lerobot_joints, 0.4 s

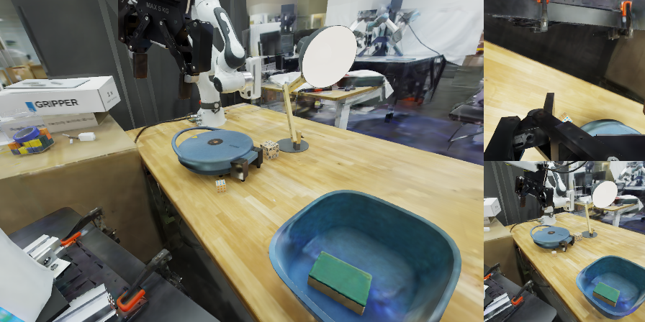R joints -5 -36 -25 -148 0 103 -29, 286 -118 369, -10 30 -95, -7 95 30, 88. Camera 65 -417 423, 72 51 -48, 55 -84 -6
{"j1.pos": -4.6, "j2.pos": -35.8, "j3.pos": -24.5, "j4.pos": -148.5, "j5.pos": -0.4, "j6.pos": 103.5, "j7.pos": -29.3, "grip.pos": 100}

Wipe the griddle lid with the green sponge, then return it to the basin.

{"j1.pos": -7.4, "j2.pos": -30.3, "j3.pos": -25.3, "j4.pos": -148.1, "j5.pos": -1.3, "j6.pos": 109.1, "j7.pos": -22.1, "grip.pos": 100}
